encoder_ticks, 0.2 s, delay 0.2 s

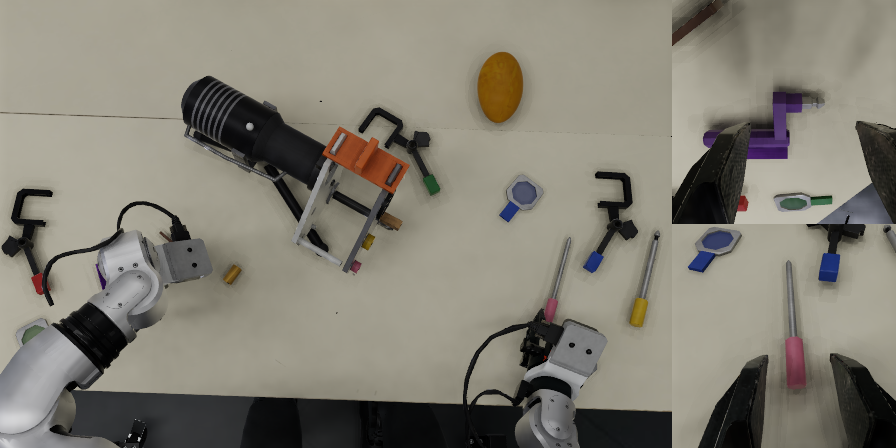R joints 22 -28 -9 -35 47 32 -27, 225 -276 37, 80 -29 -53, -34 -94 0, 33. L joints -63 72 -68 -6 1 60 -75, 247 268 44, -7 17 -98, -93 -38 1, 59. Camera 144 13 840, 25 1 -97, 3 -100 0
2300,1732,1944,1652,2585,2406,1739,33,1333,2862,1269,1977,2061,2726,1198,59

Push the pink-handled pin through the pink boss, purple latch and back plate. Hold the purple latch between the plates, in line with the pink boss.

2277,1736,1968,1713,2555,2373,1769,33,1361,2842,1274,1999,2058,2716,1231,60
